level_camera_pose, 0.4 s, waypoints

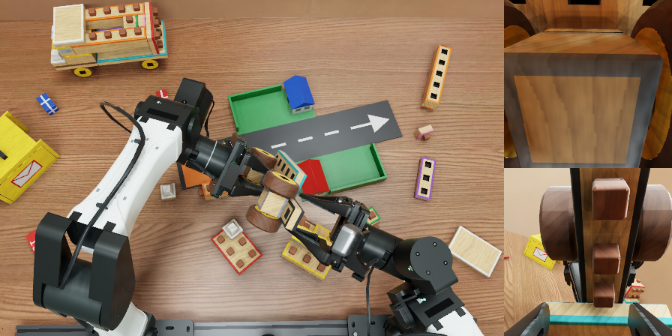R 76 635 154, -91 -10 39, 40 -45 80, 53. L 33 681 217, 89 35 -29, 43 -47 77, 31. Camera 899, 0 94 34, 100 0 0
R519659289409490539540455580053 L508670304589535471543453577031

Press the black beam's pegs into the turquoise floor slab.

R516655291410487541542453578052 L508670304589535471543454577000
